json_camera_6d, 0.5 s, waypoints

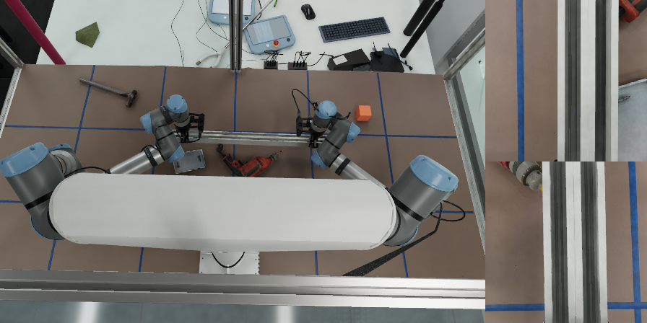R 330 -97 1642, -2 36 93, 3 -93 36, 43. L -267 -119 1639, -1 37 93, -3 93 -37, 44. Camera 1598, 2 -36 -93
{"right": {"position": [0.330, -0.097, 1.642], "rotation": [-0.999, -0.039, -0.005, 0.035, -0.931, 0.362], "gripper": 0.043}, "left": {"position": [-0.267, -0.119, 1.639], "rotation": [0.999, 0.035, 0.000, -0.032, 0.930, -0.366], "gripper": 0.044}}

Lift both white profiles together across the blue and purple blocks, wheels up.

{"right": {"position": [0.279, 0.088, 1.569], "rotation": [-0.999, -0.033, -0.007, 0.028, -0.932, 0.362], "gripper": 0.004}, "left": {"position": [-0.319, 0.069, 1.564], "rotation": [0.999, 0.036, 0.003, -0.032, 0.930, -0.367], "gripper": 0.003}}
